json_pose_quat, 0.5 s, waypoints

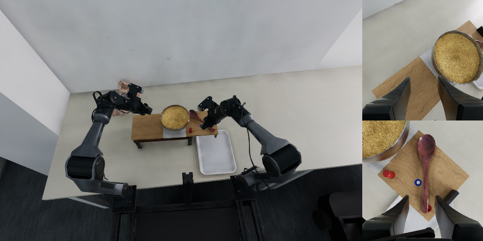R 275 -151 214, 28 23 -93, 63 -77 0, 38. L 339 145 272, 33 -48 -81, -61 -77 20, 40. Camera -185 5 1000, 52 -2 -86, -9 -100 -3
{"right": {"position": [0.275, -0.151, 0.214], "rotation": [0.064, -0.925, -0.330, -0.176], "gripper": 0.038}, "left": {"position": [0.339, 0.145, 0.272], "rotation": [0.188, 0.908, -0.286, 0.242], "gripper": 0.040}}

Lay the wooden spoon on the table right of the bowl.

{"right": {"position": [0.231, -0.168, 0.243], "rotation": [0.098, -0.906, -0.320, -0.261], "gripper": 0.047}, "left": {"rotation": [0.187, 0.908, -0.287, 0.242]}}
